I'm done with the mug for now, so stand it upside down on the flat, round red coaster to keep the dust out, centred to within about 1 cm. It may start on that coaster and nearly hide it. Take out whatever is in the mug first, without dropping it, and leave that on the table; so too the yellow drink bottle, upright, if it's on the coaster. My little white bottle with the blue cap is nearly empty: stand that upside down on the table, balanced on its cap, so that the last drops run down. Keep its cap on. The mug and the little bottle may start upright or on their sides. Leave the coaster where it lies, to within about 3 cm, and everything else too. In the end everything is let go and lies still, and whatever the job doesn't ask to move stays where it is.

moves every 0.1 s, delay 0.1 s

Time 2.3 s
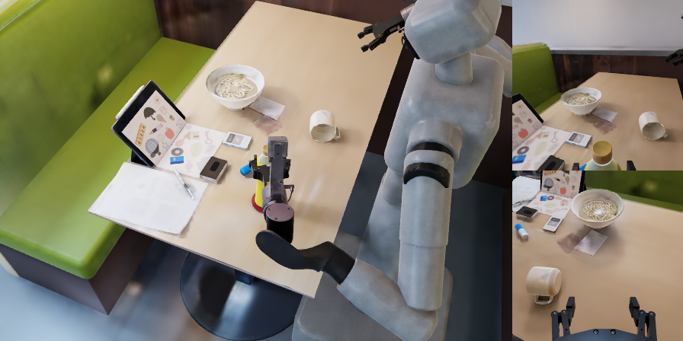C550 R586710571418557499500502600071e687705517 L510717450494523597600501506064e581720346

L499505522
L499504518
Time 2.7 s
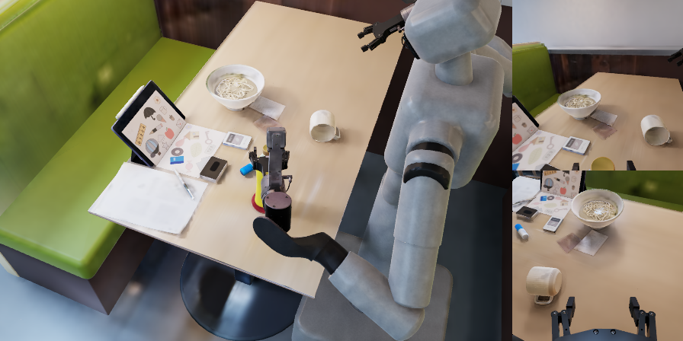C550 R586710571418557499500502600071e687705517 L510719458494523597600501506064e577722349

L499501501500500500460
L499501501500500500460
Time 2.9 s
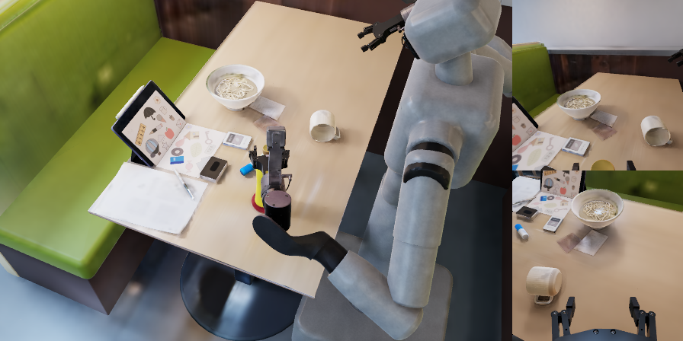C550 R586710571418557499500502600071e687705517 L510719459494523597600501506058e576722349

L499501501500500500460
L500501500500500499468
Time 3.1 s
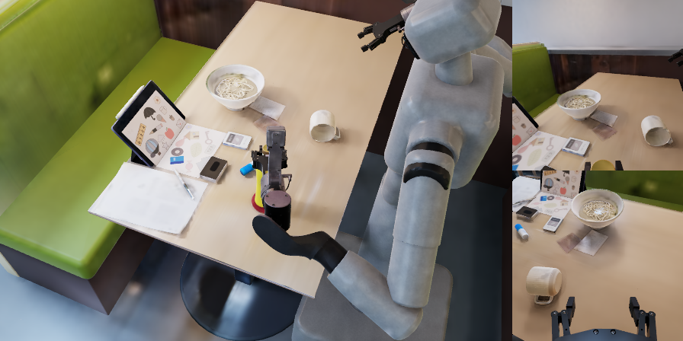C550 R586710571418557499500502600071e687705517 L510719459494523597600501506031e576722349

L500501500500500499472
L500500500500500500472
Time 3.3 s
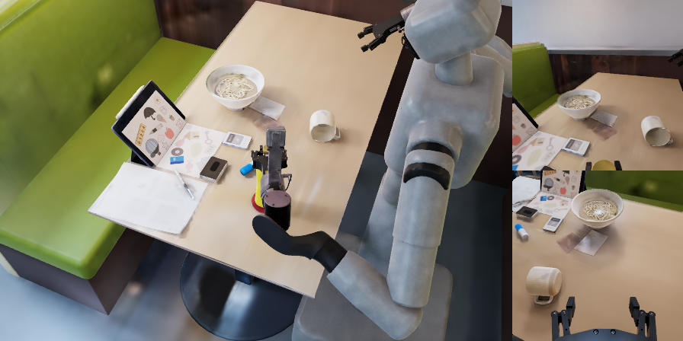C550 R586710571418557499500502600071e687705517 L510719459494523597600501506030e576723349

L500500500500500500472
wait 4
L498496499
L495492497
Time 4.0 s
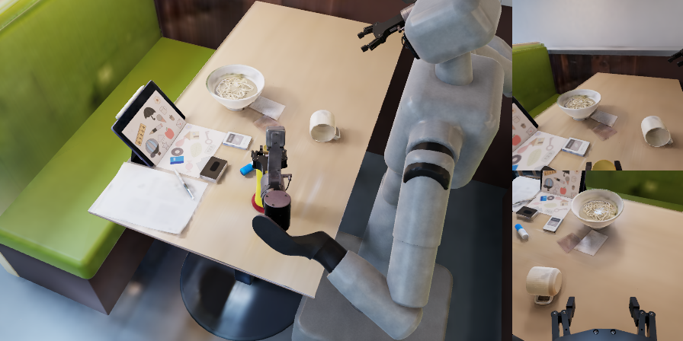C550 R586710571418557499500502600071e687705517 L510719459494523597600500506030e576723349

L484486491501499500490
L473482485501498501490
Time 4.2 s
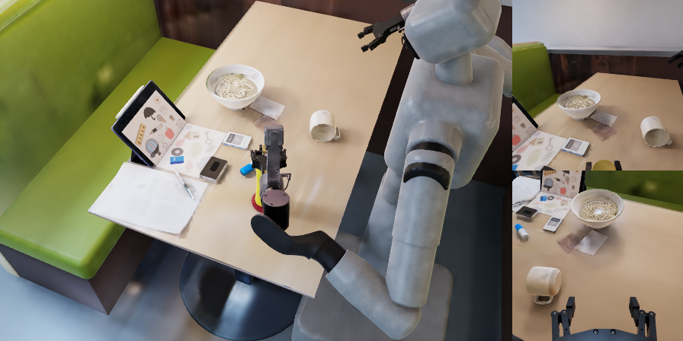C550 R586710571418557499500502600071e687705517 L509718458495523597600499505030e575722349

L457482477500497501490
L447484472500496501490
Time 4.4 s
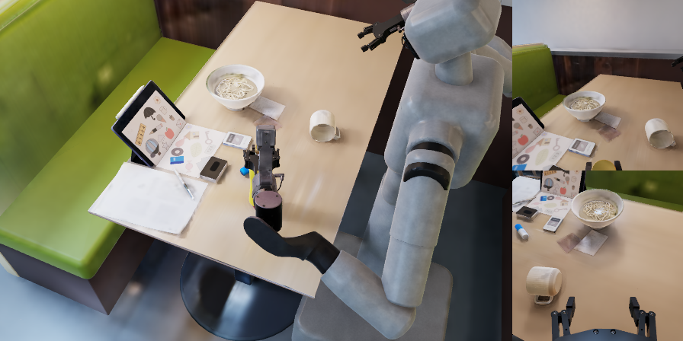C550 R586710571418557499500502600071e687705517 L503715455494523597600499507030e571721349

L440488468500495502490
L439492467500495502490
